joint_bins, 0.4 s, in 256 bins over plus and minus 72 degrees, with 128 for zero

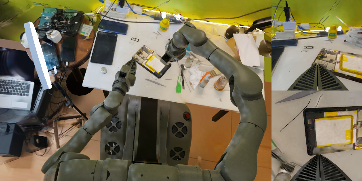R joints -3 -27 -97 -68 -11 8 67, 633 -92 18, 18 5 -98, 60 78 16, 0. L joints 91 31 26 -116 -33 25 22, 608 100 17, 90 -22 -37, -24 -97 0, 0. Camera -24 49 1215, 36 2 -93, 8 -100 1

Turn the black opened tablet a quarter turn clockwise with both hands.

129 128 126 116 139 92 132 0 118 125 129 139 128 128 122 0
